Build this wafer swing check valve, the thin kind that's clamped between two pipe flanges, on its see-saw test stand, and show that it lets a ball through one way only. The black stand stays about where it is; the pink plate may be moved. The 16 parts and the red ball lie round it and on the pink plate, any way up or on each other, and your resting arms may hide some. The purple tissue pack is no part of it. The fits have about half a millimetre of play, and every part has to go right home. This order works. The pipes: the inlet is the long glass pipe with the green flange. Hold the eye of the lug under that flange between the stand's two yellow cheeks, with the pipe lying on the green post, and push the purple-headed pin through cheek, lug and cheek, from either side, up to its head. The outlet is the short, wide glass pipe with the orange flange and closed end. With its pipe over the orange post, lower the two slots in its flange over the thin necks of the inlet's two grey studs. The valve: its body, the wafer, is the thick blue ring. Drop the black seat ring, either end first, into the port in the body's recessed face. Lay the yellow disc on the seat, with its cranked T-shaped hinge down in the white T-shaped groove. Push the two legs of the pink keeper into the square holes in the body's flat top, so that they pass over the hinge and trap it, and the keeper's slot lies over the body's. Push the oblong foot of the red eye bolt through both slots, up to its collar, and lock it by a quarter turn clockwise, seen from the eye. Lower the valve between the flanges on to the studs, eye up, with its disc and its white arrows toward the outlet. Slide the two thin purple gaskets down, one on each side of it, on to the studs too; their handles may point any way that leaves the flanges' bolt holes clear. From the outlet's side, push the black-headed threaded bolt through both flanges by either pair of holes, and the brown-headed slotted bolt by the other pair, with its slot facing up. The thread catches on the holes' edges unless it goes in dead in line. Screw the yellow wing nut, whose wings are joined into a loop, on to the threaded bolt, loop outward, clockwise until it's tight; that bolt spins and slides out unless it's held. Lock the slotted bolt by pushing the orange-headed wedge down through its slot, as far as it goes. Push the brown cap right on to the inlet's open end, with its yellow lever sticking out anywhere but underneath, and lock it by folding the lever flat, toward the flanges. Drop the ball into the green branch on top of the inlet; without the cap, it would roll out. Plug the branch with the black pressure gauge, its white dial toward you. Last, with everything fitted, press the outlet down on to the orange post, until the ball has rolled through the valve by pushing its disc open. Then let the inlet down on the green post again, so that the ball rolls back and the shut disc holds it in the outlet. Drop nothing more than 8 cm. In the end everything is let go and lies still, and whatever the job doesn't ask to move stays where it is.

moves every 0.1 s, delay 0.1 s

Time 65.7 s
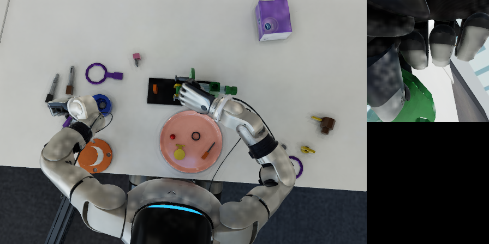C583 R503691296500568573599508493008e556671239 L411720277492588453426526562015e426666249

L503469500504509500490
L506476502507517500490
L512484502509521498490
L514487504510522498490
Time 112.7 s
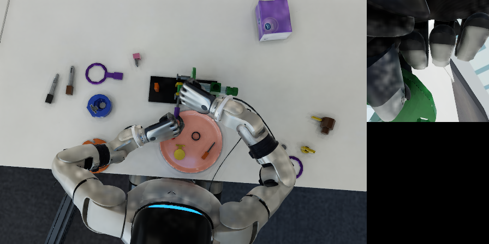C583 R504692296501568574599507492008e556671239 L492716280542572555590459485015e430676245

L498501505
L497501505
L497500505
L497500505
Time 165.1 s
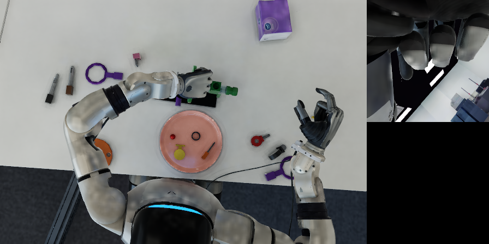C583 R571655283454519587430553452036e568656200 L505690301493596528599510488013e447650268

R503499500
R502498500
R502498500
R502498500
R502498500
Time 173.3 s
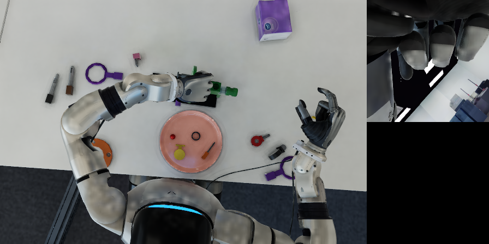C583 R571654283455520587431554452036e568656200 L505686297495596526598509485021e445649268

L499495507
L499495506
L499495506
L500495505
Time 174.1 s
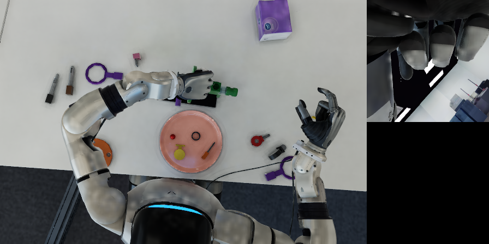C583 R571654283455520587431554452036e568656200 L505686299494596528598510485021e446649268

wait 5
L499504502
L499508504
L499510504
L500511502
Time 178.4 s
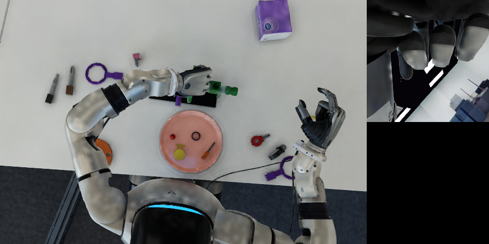C583 R571654283455520587431554452036e568656200 L505690302495596529599509487008e447651268

L500498501
L500498501
L500498500
hold
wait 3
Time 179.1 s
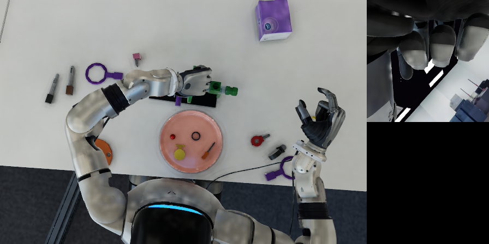C583 R571654283455520587431554452036e568656199 L505690302495596528599509487008e447651268

hold
R487503493500497493500
R474507486501494486500
R463509484502491480500
R461508487504490478500
R462512489504490478500
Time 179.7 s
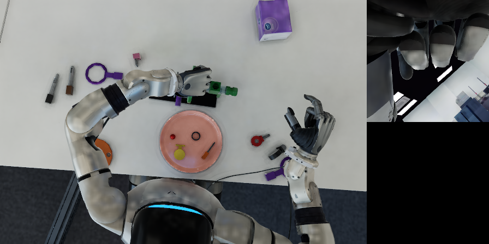C583 R564657279454526585442563448036e568655197 L505690302495596528599509487008e447651268

R462518489502490478500
R463521490501491479500
R463521491501491479500
R463522493502491479500
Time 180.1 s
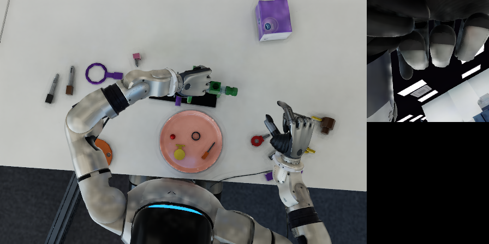C583 R551662276452536580466577446037e567655197 L505690302495596528599509487008e447651268

R463523493502491478500
R463525494501491478500
R464527494500491479500
R464528495500491479500
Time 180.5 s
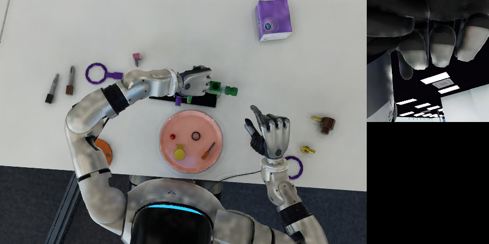C583 R538669274454546576493584446037e567659199 L505690302495596528599509487008e447651268

R464529496500492479500
R463529497501492479500
R463529498501492479500
R463530499501491479500
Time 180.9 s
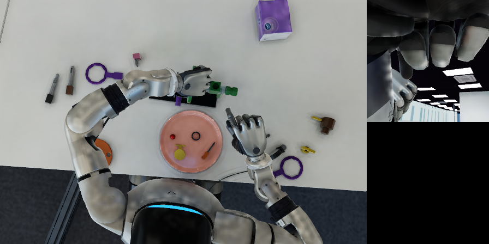C583 R524678274460556573523583449037e566667204 L505690302495596528599509487008e447651268

R465531500500491478500
R465532500500491478500
R465532501500491479500
R475522499500494486500
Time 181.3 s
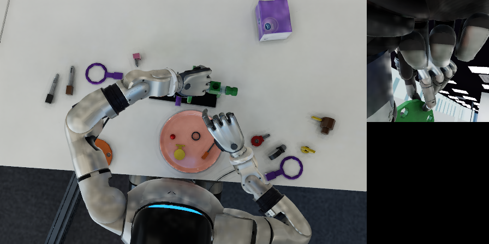C583 R514687276467563570545576453037e563673209 L505690302495596528599509487008e447651268

R475522500500494486500
R472525501500493485500
R475520502501493488500
R475523501500493486500
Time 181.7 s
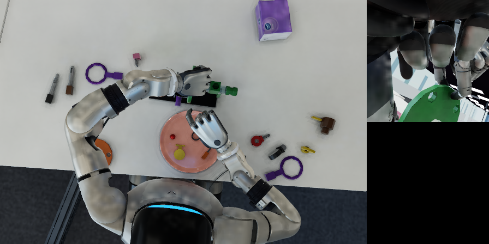C583 R506694277474568569561567457037e560678214 L505690302495596528599509487008e447651268

R472525503500492485500
R474520502501493488500
R475524502500493486500
R473525504501493486500
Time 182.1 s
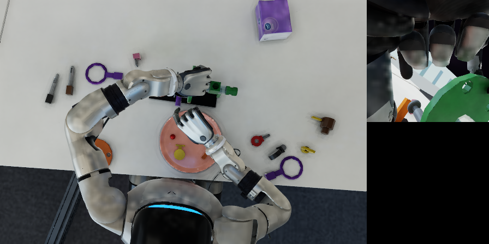C583 R498702279481571568574556462037e555682220 L505690302495596528599509487008e447651268

R474522504501493487500
R479521504500494489500
R483518506500494491500
R483516507500494492500
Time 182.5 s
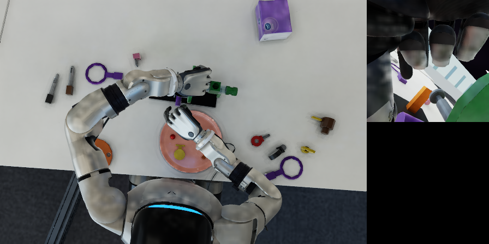C583 R492709283488573568583545467037e551685226 L505690302495596528599509487008e447651268

R484513504501495494500
R489507502501496496500
R492502502501497499500e498496512
R493498502501497500500e500494513
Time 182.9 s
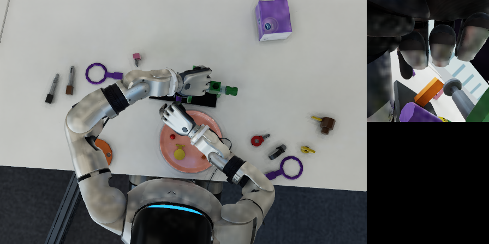C583 R489714286492573568588538470037e547685230 L505690302495596528599509487008e447651268

R494498502
R495499501
R495497503
R494496502
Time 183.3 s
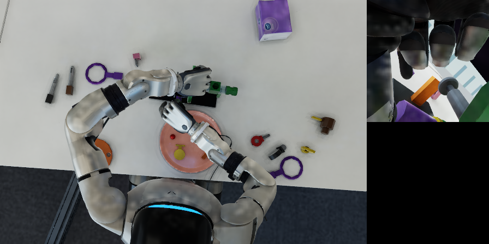C583 R489714287492573568588537470037e548684233 L505690302495596528599509487008e447651268

R494496502
R494496504
R494496506
R495496505
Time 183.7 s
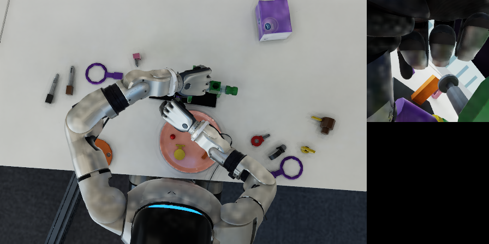C583 R489714288491573567588537471037e548683233 L505690302495596529599509487008e447651268

R495495503
R496494503
R495494502
R495494502
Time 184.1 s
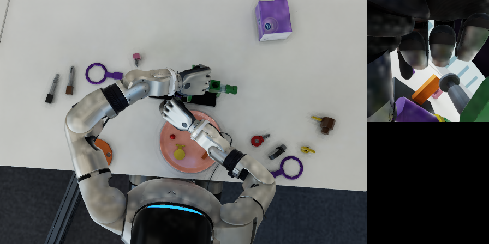C583 R489714288491574567588537471037e547683234 L504690303494596529599509488008e447651268

R497495502
R497495502
R498495502
R498496502
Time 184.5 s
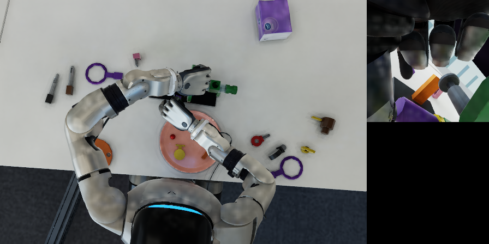C583 R489714288491574567588537471037e547683234 L504690303494596529599510488008e447651268

R499496501
R499497501
R499497501
R499497501
R499498501
R499498501
R499498501
R499498501
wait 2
L501500500500501499514
L501500500500501499512
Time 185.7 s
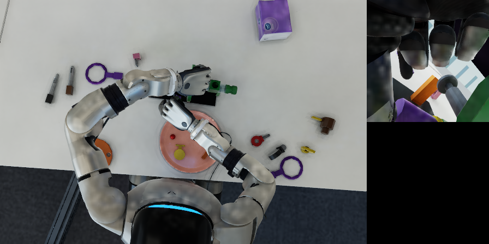C583 R489714289491573567588537471037e547683234 L504690303494596529599510487008e447651268

L501500500500500500507
R502506497 L498502503
R502509495496500498500 L497501503
R502509495496500498500 L498501503
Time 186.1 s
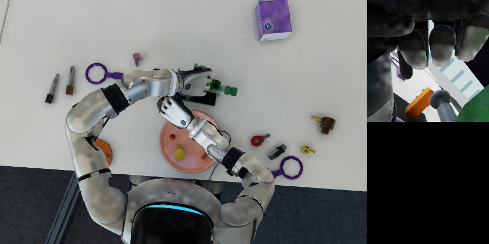C583 R488711290489571570587541472037e547683235 L505690302496596528599508486013e447651268

R501508495497500499500 L498501502
R501505496 L498501502
R501503498 L498501502
R500502499 L498501501
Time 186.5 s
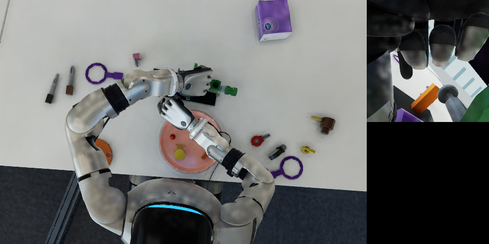C583 R488712289490572568587539471037e547683234 L505690302496596528599509487013e447651268

hold
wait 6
R500498489
R499496478
R509481474500502507500
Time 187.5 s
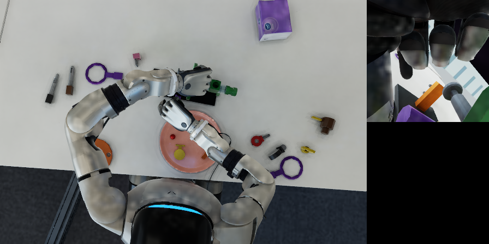C583 R489713286490574567587539470037e549683232 L505690302495596529599509487013e447651268

R518468477500505514500
R527462483500507519500
R527459487500508522500
R529461491500508522500
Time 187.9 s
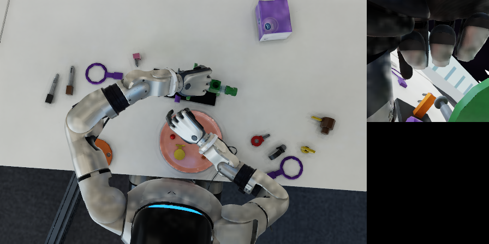C583 R496705279484573567579550464037e555681224 L505690302495596529599509487013e447651268

R529462492500509522500
R530464493500509522500
R531465494500509522500
R532466495500508521500
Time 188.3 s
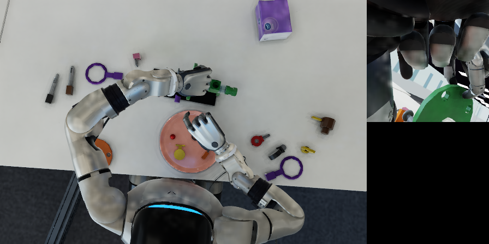C583 R506694275473569568560567456037e562675215 L505690302495596529599509487013e447651268

R532467496500508521500
R531469497500508521500
R531470497499508522500
R531471498499508522500
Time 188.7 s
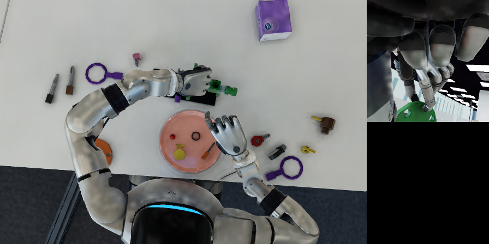C583 R520683273464561570534579449037e567666208 L505690302495596529599509487013e447651268

R532471499499508521500
R532472500499508521500
R532472501499508521500
R532473503500508522500
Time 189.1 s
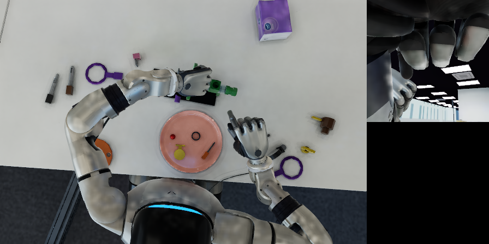C583 R530675273458554573511583445037e569658204 L505690302495596529599509487013e447651268

R533474504500508521500
R535476506500509521500
R535476506499509521500
R535476508500509521500
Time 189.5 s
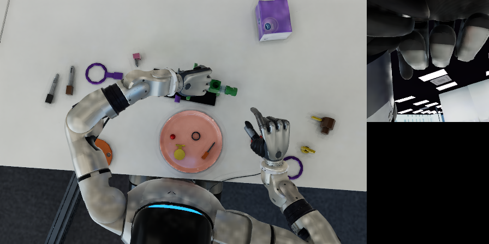C583 R541668273453545576485581443037e569649203 L505690302495596529599509487013e447651268

R535476508500508520500
R536476510501509521500
R536477511500509520500e499493498
R534479512501508519500e499500496
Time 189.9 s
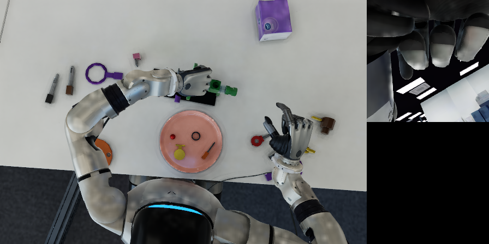C583 R554662276452535580459572444037e569644204 L505690302495596529599509487014e447651268

R531481511501507516500
R526484510501506513500
R516490506500504508500
R513492506500503506500
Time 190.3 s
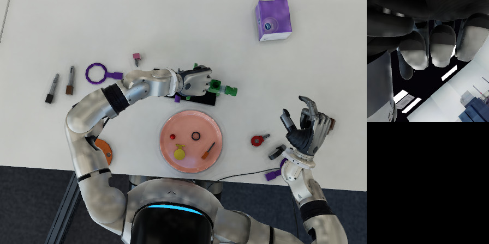C583 R563657279453525584441562448037e569644203 L505690302495596529599509487014e447651268

R512493506500502505500
R513493507500503505500
R512496506500503504500
R511498505500503504500
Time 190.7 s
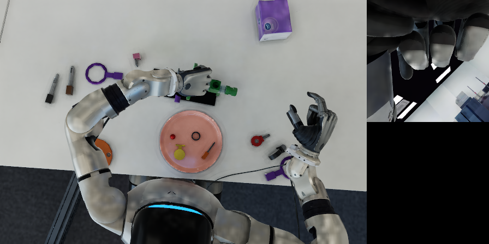C583 R566655281453522585436558450037e569644203 L505690302495596529599509487014e447651268

R511499504499503503500
R511499504499502503500
R511497505499502503500
R508496504
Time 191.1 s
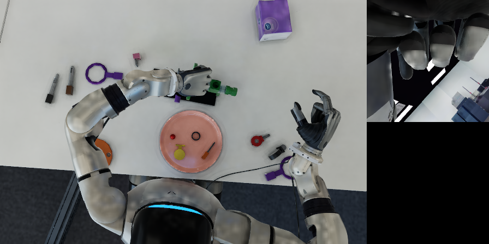C583 R570655282454519586432554451037e569645204 L505690302495596529599509487014e447651268

R506499502
R503498501
R503498501
R503497500
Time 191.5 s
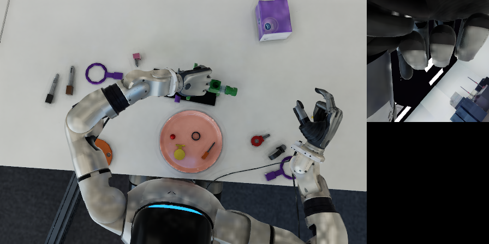C583 R570655282454520587430553451037e570646204 L505690302495596529599509487014e447651268

R502497500
R502496501
R500496501
hold
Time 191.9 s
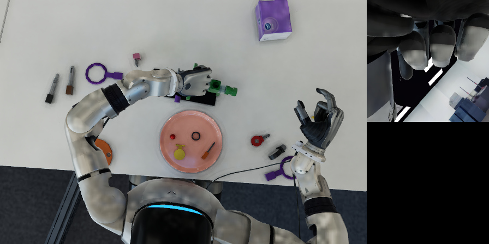C583 R571655282455520587431553452037e570645204 L505690302495596529599509487014e447651268

hold
hold
L501489496
L501477491
L502481476493497496500
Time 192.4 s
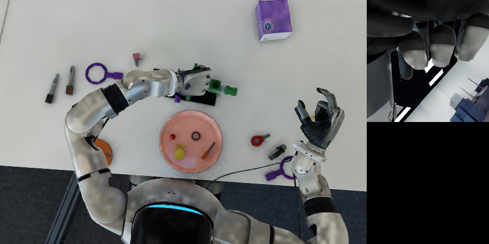C583 R571655282455520587431553452037e570645204 L504689302494595529599510488014e446651268

L503491464486495494500
L504498471488496494500
L505502474487495494500
L504507474485493494500
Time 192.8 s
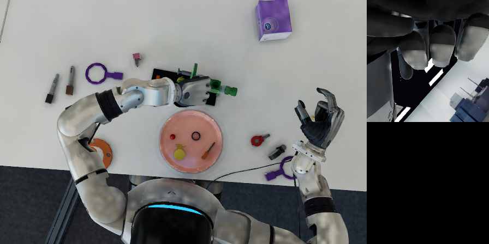C583 R571655282455520587431553452037e570645204 L504686293497598517600505492014e442651266

L503512471481491494507
L503512472481491494507
L503514474481491494513
L502514476481491494510
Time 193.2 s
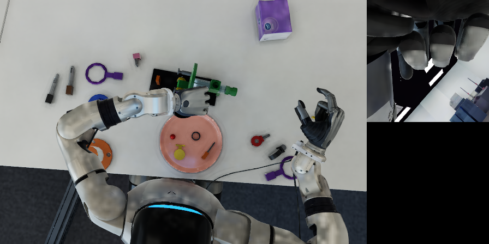C583 R571655282455520587431553452037e570645204 L505692283502600496600498502020e440656264

L502515479481491495510
L502516480481491495507
L503518482481491495508e498521491
L503520482480491495506
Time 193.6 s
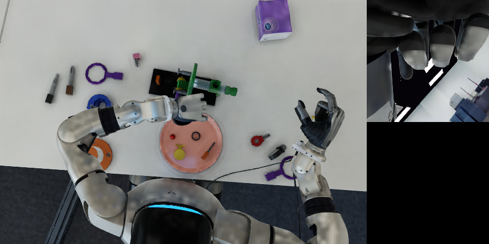C583 R571655282455520587431553452037e570645204 L505698276509596474599495515031e438662262

L503520485480491495505
L502520489481491496500
L503520490481492496500
L503519492483493496500
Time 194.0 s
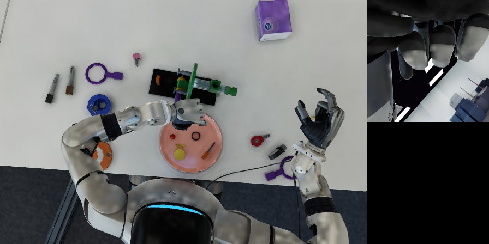C583 R571655282455520587431553452037e570645204 L505706271517587454596495527035e438669259

L502516493486495497500
L502513495489497498500
L502511496491498498500
L502510497492498498500
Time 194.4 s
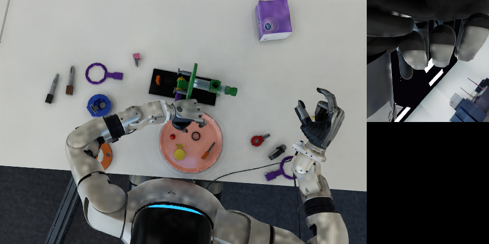C583 R571655282455520587431553452037e570645204 L505711270523579444594498535035e439672257

L502510496492498498500
L502509497493498498500
L501509497493498498500
L501508498494498499500
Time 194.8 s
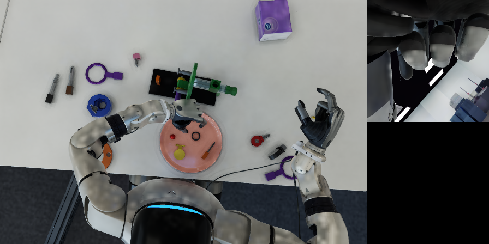C583 R571655282455520587431553452037e570645204 L506714270526574438593499538035e441673257

L501506498495499499500
L501504498497499500500
L500502498
L501500497
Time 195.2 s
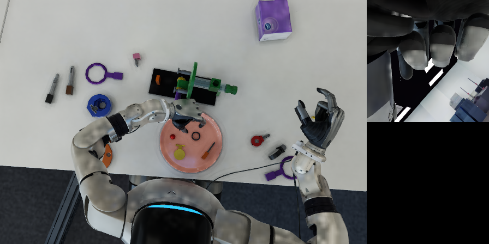C583 R571655282455520587431553452037e570645204 L505716271527572436592500539035e442674257

L501500497
L501500497
L501500497
L501500497
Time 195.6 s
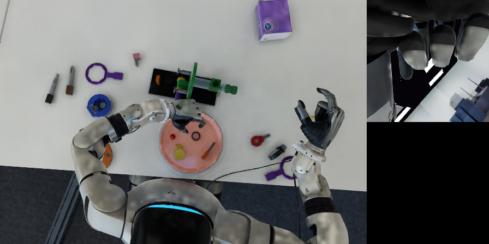C583 R571655282455520587431553452037e570645204 L505716270527572436592501539035e442674257

L501500498
hold
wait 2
L499488497507503500500
L498477494514507500500
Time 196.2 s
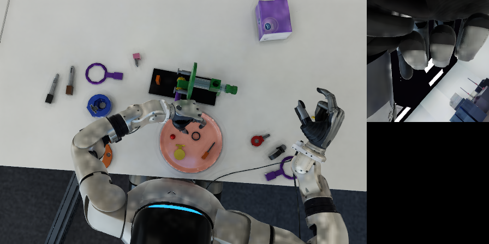C583 R571655282455520587431553452037e570645204 L506716270527572436592500539035e441674257

L497471495519509501500
L499471499521510501500
L499473503521509501500
L499475506522509501500
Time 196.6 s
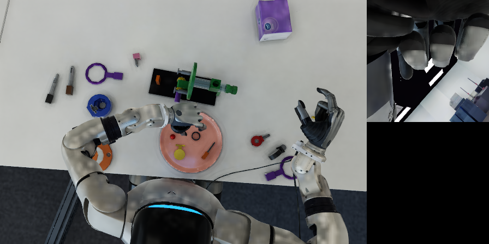C583 R571655282455520587431553452037e570645204 L505707268521583448596494529035e437670257

L499477508522509501496
L498478510522509502500
L498479512522508502500
L498480513522508502500
